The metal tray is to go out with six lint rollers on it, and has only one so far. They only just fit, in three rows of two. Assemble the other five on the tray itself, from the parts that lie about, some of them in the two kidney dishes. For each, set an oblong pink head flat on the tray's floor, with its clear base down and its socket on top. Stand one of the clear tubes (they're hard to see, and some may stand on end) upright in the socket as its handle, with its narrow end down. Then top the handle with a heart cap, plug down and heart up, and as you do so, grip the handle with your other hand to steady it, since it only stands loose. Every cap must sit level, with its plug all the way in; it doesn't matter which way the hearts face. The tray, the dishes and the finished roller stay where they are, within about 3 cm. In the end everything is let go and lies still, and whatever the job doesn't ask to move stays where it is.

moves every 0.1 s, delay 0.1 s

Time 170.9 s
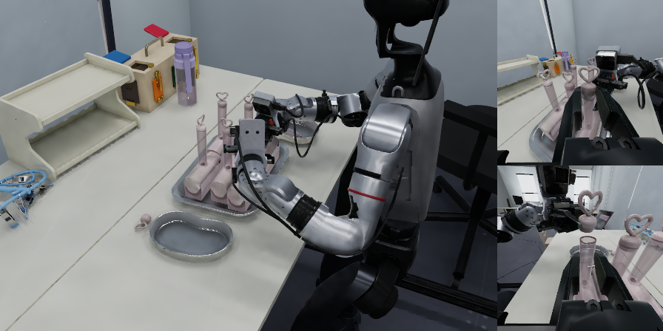C536 R496651471453500412412498547019e562652518 L496641472490499599599506510020e539654407

hold
L500502502
L501504503500501502490
L500506503
L500506501
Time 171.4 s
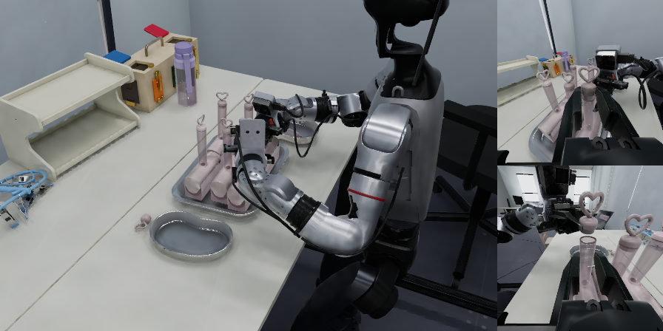C536 R496651471453500412412498547019e562652518 L496641473490499599599508510020e539654407

L500505501
L500503500
L500503500
hold
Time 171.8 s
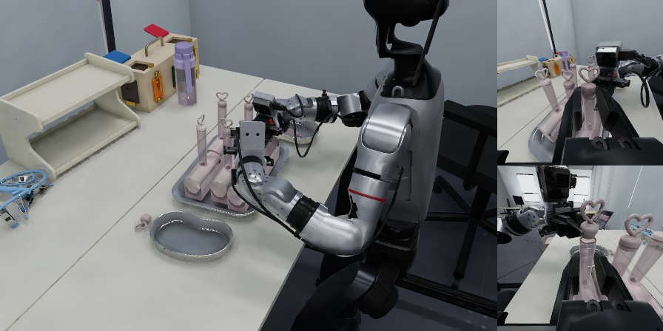C536 R496651471453500412412498547019e562652518 L496642473490499600599509510020e539654408

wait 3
L501500500
hold
L501502500
L502504500
L501505500
L500504500
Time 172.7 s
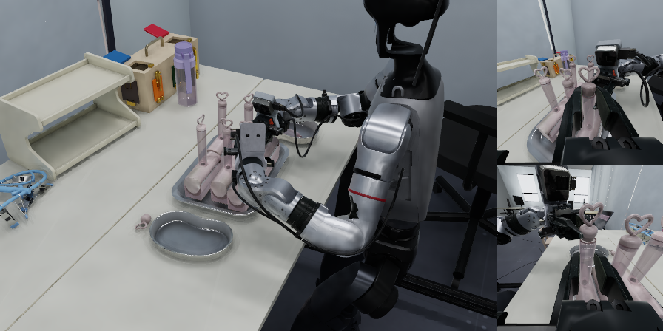C536 R496651471453500412412498547019e562652518 L496643473490499600599508510019e540655408

L500504501
L500503502
L500503503502500499490
L500503503503500498490
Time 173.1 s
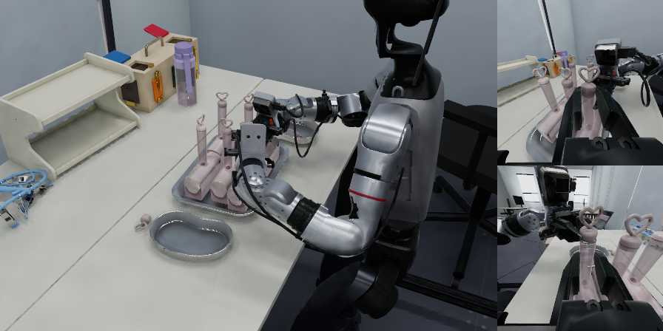C536 R496651471453500412412498547019e562652518 L496644473490498600599509510019e540655409

L500504502508500497490
L501504500512501496490
L501505499515501496490
L501506499516501495490
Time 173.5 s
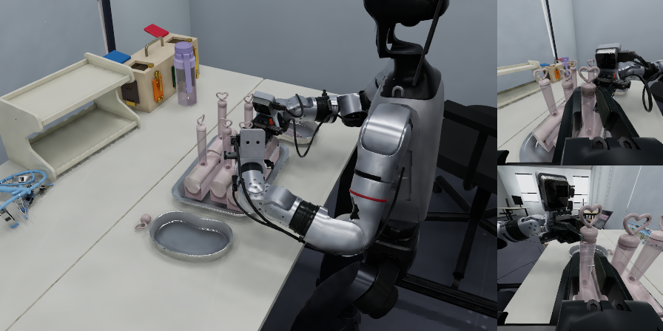C536 R496651471452500412412499548019e562652518 L496643474490486599599506511020e542657412

L501506499510501496490
L501506499503501497490
L501506500499501498490
L501506500498501497490
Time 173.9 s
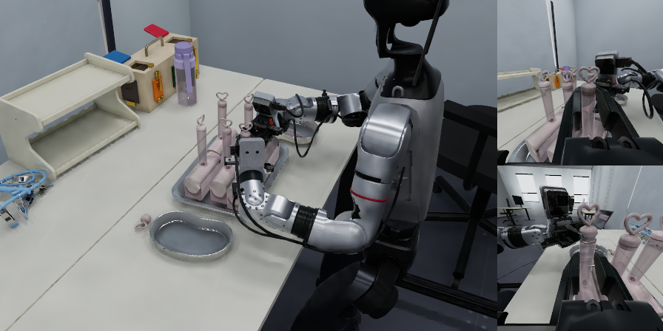C536 R496651471452500412412498548019e562652518 L496643473490474596599503511020e544660415

L501506500498501497490
L501506501498501497490
L501506501
L501505501
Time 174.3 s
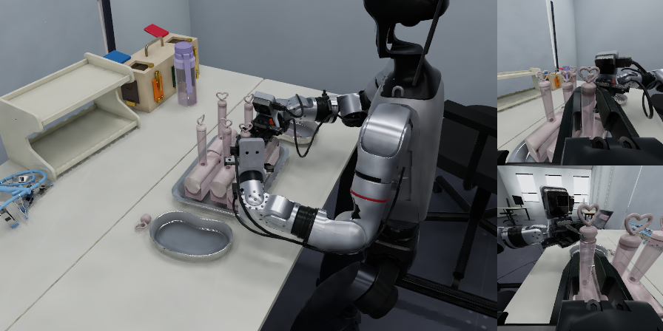C536 R496651471452500412412498548019e562652518 L496643473490474596599503511020e543659415

L500505500
L500504500
L500504500
L500504500
L500504500
L500504500
L500504500
L500504500
L500504500
L500504500
L500503500496500503490
L501503501492500507490
L501503502490500510490
L502503502490499510490
L502503502494500506490
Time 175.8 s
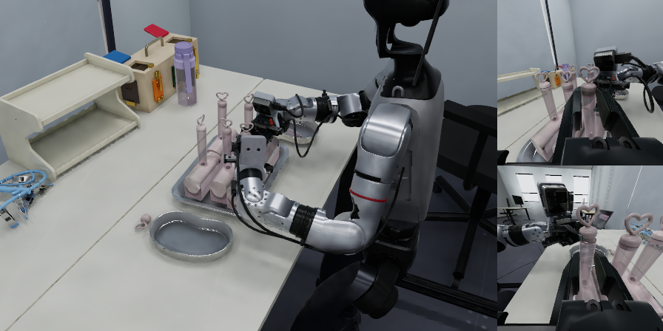C536 R496651471452500412412498548020e562652518 L496644473492481598599513510020e542659414

L502503502496500503490
L502503502500500499490
L501503502501500498490
L501504501504500495490
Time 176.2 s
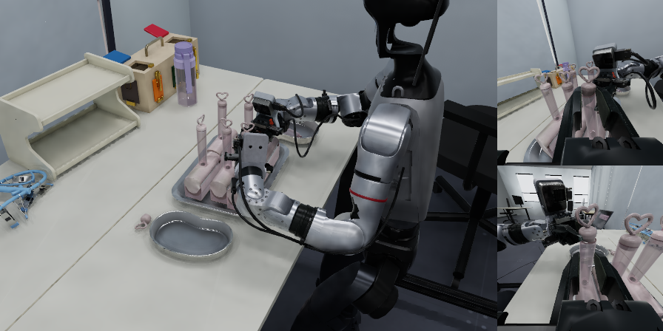C536 R496651471452500412412498548019e562652518 L496644473492482598598515511020e542658413

L500504501506501492490
L500504500506501491490
L500505500505501491490
L500505500502501493490
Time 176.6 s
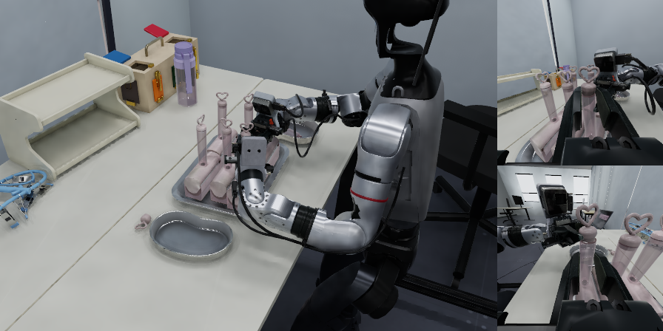C536 R496651471452500412412498548019e562652518 L496643473491476597599508512020e543659415

L500505501501501495490
L501505501499501497490
L501505501
L501505501
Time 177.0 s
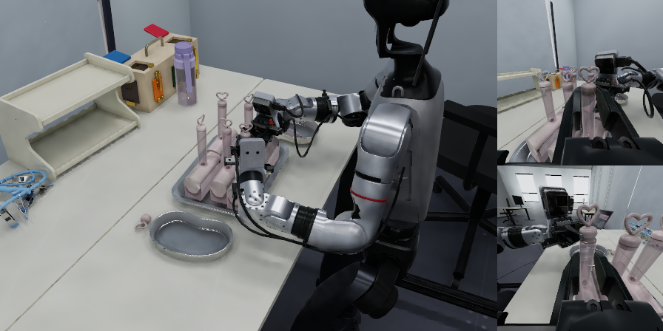C536 R496651471452500412412499548019e562652518 L496643473490474596599504511020e543659415

L501505501
L501505501
L501505501
L501505501
L501505501
L501505501
L501505501
L501505501
L500500500
L500495499498500498490
L500493499494500498490
L501492499492500500490
L501491497489500503490
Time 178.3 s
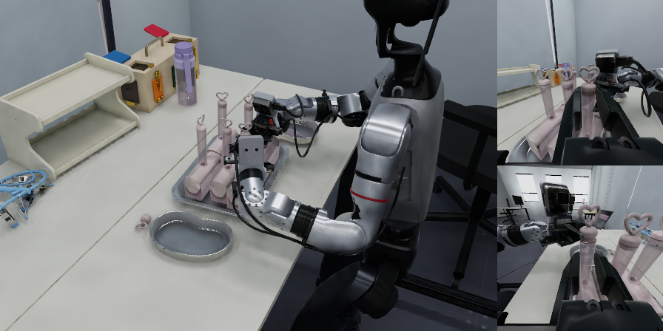C536 R496651471452500412412498548019e562652518 L496643473490480598599502511020e543658413

L500491495487500504490
L500491495488500505490
R499500502 L499492497490499505490
R498500503 L498493499495499504490
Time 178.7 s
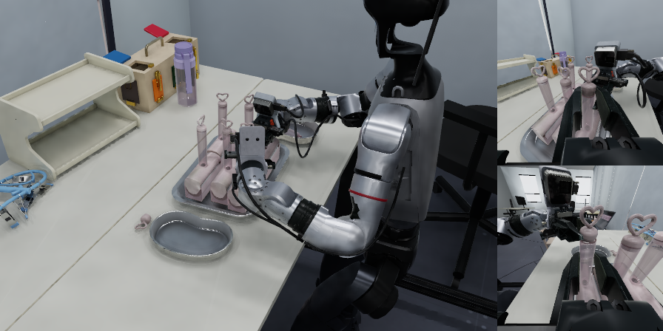C536 R497651470454500411411499546019e562652517 L497644472492498600600505508020e541655408

R498500503 L498495501499499504490
R499500503 L498496502501499503490
R499500503 L498497503502499503490
R499500502 L499497502502500503490
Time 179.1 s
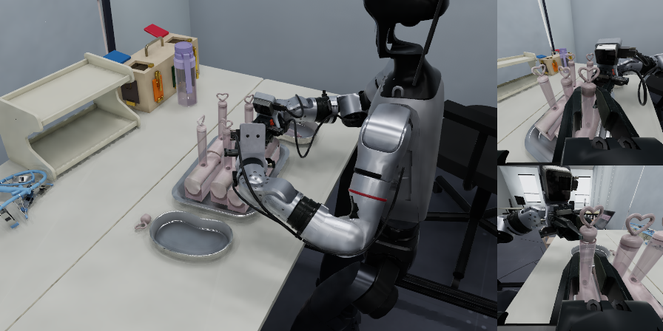C536 R497651470454500411411499546019e562652518 L496644472491501600599506509019e540654407

L499498501501500503490
L499497501
L499497501
L499497500
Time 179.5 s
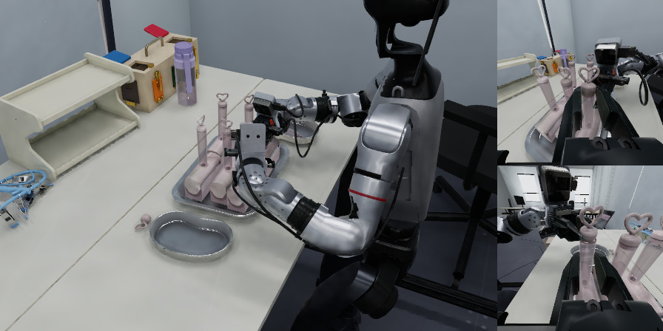C536 R496651471453500411411499547020e562652518 L496644473491500600599508509019e540654407

L499497500
L499497500
L499497500
L499497500
L499497500
L499498500
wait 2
L500499501
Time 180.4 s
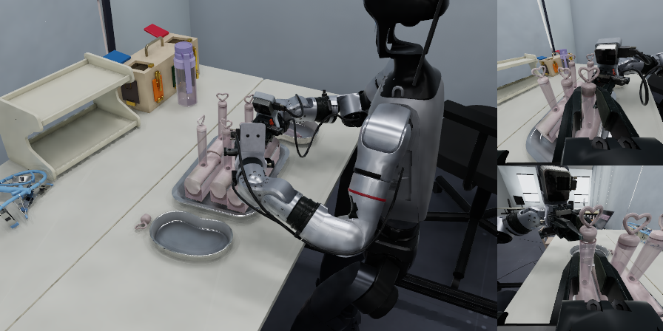C536 R496651471453500412412499547019e562652518 L496644473491501600599508509019e540654408

L501500502500500499490
L501500503
L501500504
L502500504
L502501504
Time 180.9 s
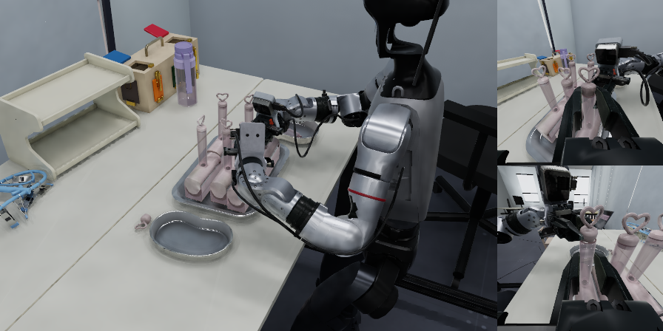C536 R496651471453500412412499547019e562652518 L496644473491501600599508509019e539654408

L502502503501501500490
L501502502502501500490
L501503502505501499490
L501504501507501498490
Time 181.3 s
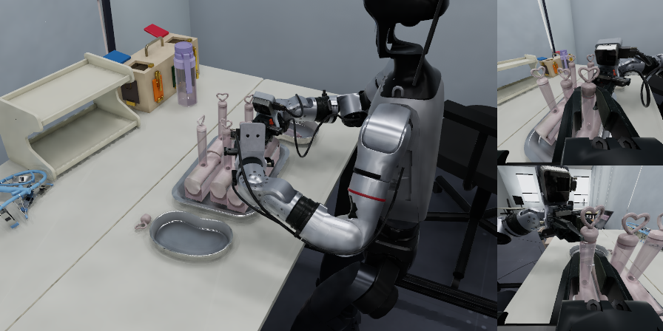C536 R496651471453500412412499547019e562652518 L496644474491498600599508509020e540655409

L501504500510500497490
L501505499511501497490
L501506499512501496490
L501507498513501495490
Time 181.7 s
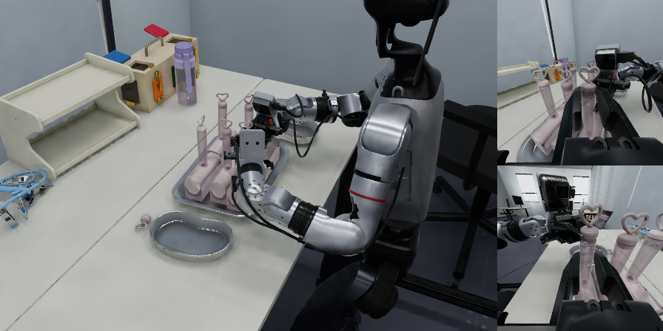C536 R496651471452500412412499548019e562652518 L496643474491485598599506510020e542657412

L501507499508500496490
L501507499502500497490
L501507500499501497490
L501507500498501497490
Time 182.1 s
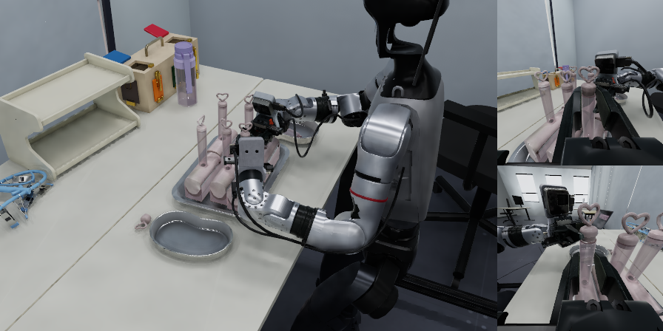C536 R496651471452500412412499548019e562652518 L496643473491475596599504511020e543659415

L501507500498501497490
L501507500498501497490
L501506500499500497490
L501506501499500497490
L501505501
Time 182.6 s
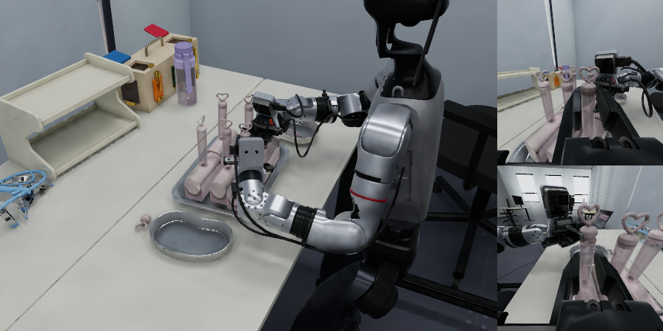C536 R496651471452500412412499548019e562652518 L496643473491475596599504510020e543659415

L502505501
L502505501
L502505501
L501505501
L501505501
L501505501
L501505501
L501505501
L501505501
L500503500499500499514
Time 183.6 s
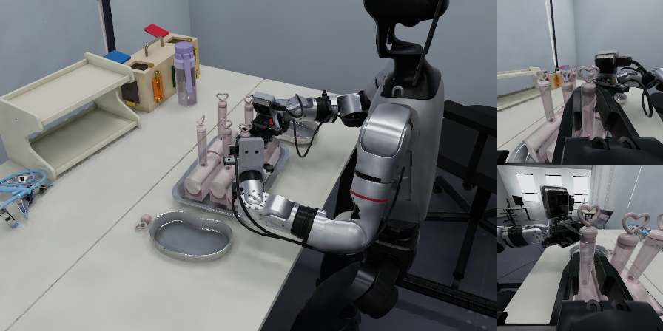C536 R496651471452500412412499548019e562652518 L496643473490475596599503511020e543659414

L500502500500500500505
hold
L501492501502500504500
L501492501502500503500
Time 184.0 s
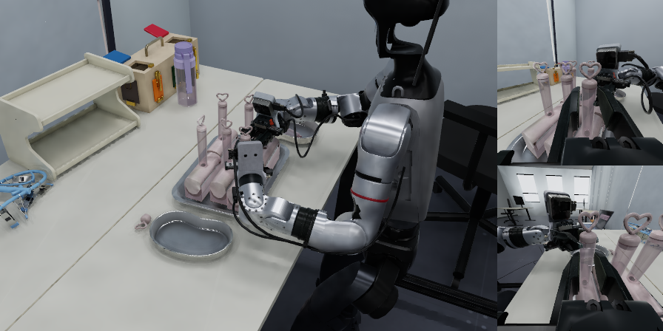C536 R496651471453500412412499547019e562652518 L496646473490478597599500510025e544659414

L501492501502500503500
L501492501502500503500
L501493501502500503500
L500494501502500503500
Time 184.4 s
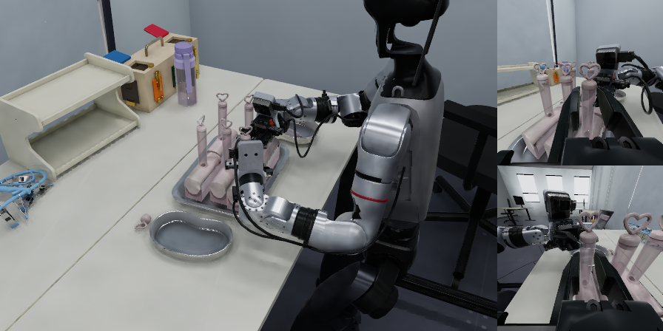C536 R496651471453500412412499547020e562652518 L496646473490478597599501510024e544659414

L500495500
L500496500
hold
hold
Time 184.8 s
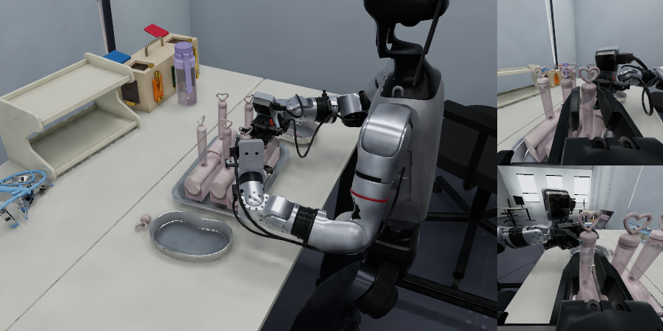C536 R496651471453500412412499547020e562652518 L496645473490476597599502511024e543659415

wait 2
R500500500500500500520 L500499500500500500533
R500500500500500500520 L500500500500500500533
R500499500500500500514 L500500500500500500520
hold
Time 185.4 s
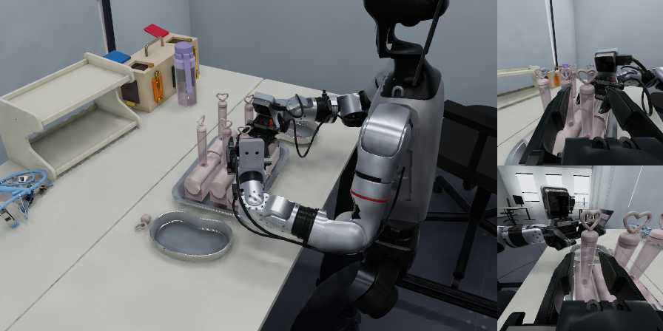C536 R496652471453500412412499547037e562652518 L496644473490476597599503511055e543659415

hold
R500498499
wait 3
R500494500 L500498497
R500490500 L500496494
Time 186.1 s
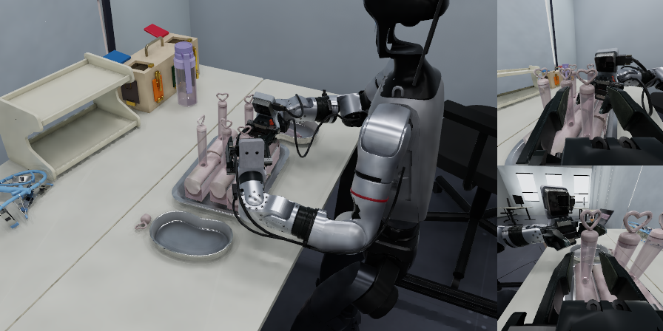C536 R496652471453501412412499547038e562652518 L496644473490476597599503511057e543659414

R500482500 L499490481498498499500
R500476501 L497485468495496498500
R500471501 L483499466488488494500
R501471501 L469515470483480490500
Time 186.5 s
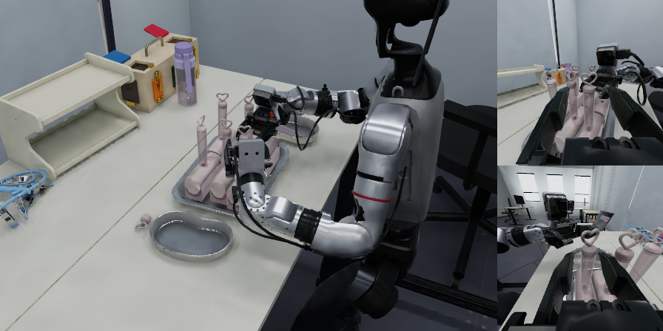C536 R496645471453501412412498547038e561650519 L495642466486481597599502514057e544657409

R501471501 L457528476480476485500
R501472502 L453532479478475482500
R502464504501499500500 L449532480478476478500
R504456506503498500500 L447531480478476476500
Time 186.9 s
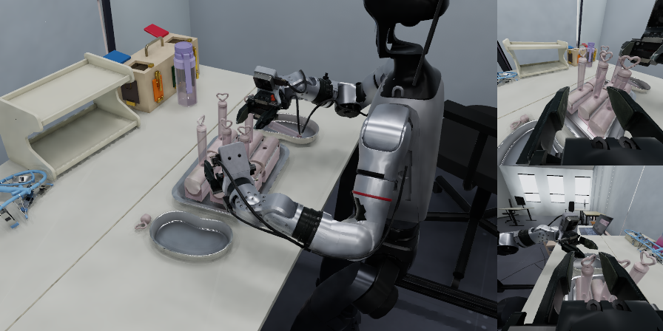C536 R497635471454501411411498546038e559645522 L481649459460507591591492540057e541652405

R513450517510494503500 L446533480478475474500
R522449526516491504500 L448535481478475474500
R530464539524487506500 L448535480479473477500
R535477543528484507500 L448537479478471481500
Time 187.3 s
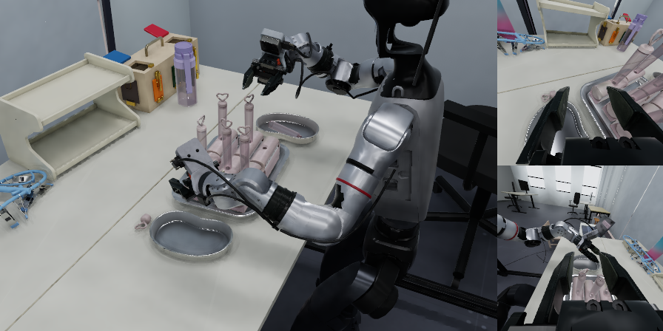C536 R502617477462513409408485537038e556633529 L461657454443540572573483567057e527646409

R532498548532483508500 L452538480480468487500
R529512549535483510500 L456537482481468492500
R520529548536484509500 L467534485485474496500
R513539544536485508500 L472526484488479500500
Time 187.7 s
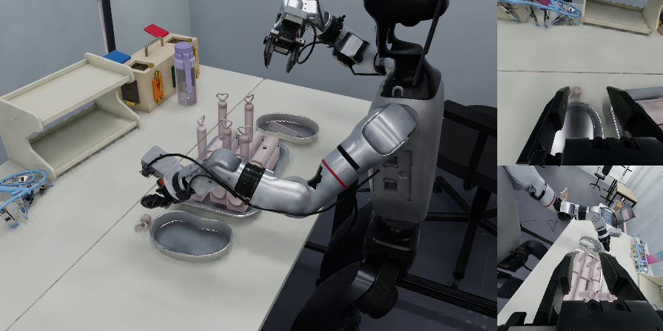C536 R514616493479546413406467505038e561619537 L445668451431561540543489590057e517642421

R505551540535487507500 L483521487492487501500
R501560539533488505500 L491517493495494501500
R497565538532488504500 L495507495497498502500
R495565541532489503500 L496500498498500502500
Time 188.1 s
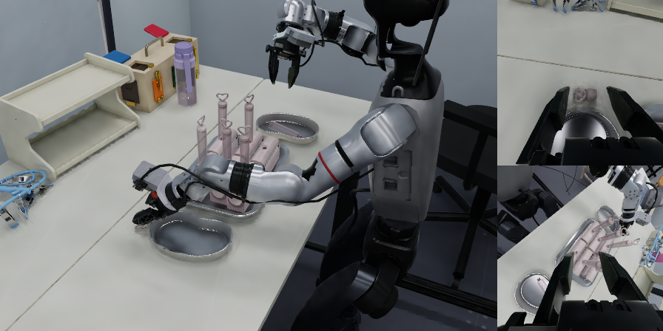C536 R517633505488576436411463473038e565615539 L440677448428564525529496596057e515641427

R496561546531489502500 L497496500
R497558550530488501500e494505497 L498496499
R500552557529487500500e493501497 L497495500
R504549561528486499500 L497495500
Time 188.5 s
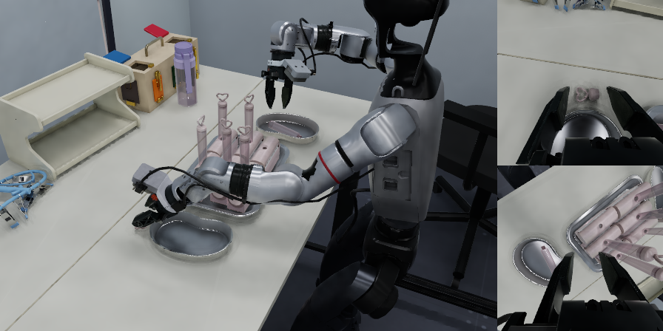C536 R516654520494594466418476448038e563618538 L440677448427564524528496596057e515641428

R506542560524486498500 L498496500
R508536559522487498500 L499497500
R508529547517490498500 L499498499
R508521537512494498500
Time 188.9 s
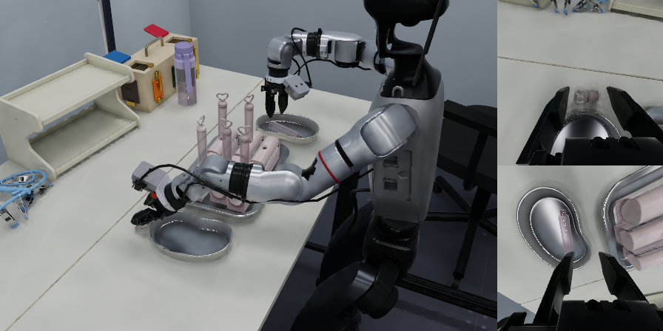C536 R517669537498600492430493429038e559620535 L439676448427564524529497596057e515641428

R505515522507498499500
R504513514504500499500
R503507509
R503504507
